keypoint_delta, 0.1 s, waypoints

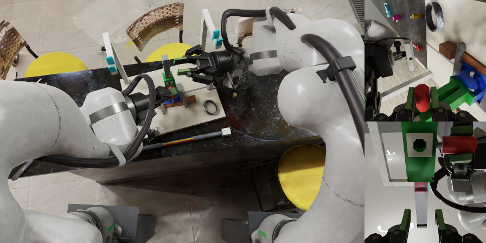R -16 695 416, -93 -26 -25, 27 0 -96, 31. L -48 775 361, 71 49 51, -50 86 -13, 18. Camera 917, -1 95 32, 100 1 0

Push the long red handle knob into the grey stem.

R499501503503499491502499500 L501535499511482504492512499
